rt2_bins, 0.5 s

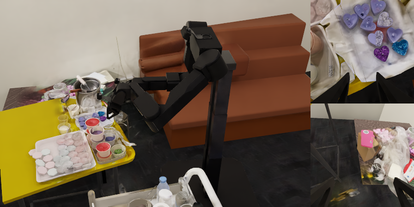R 602 -267 -58, 83 -9 -56, -2 -99 13, 99. L 621 113 76, 45 -3 -89, -6 -100 1, 44. Base. Camera 513 1689 1216, -7 -82 -56, -100 9 0

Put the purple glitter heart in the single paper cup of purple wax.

0 128 128 128 128 128 128 2 145 97 117 131 127 127 145 128 128 127
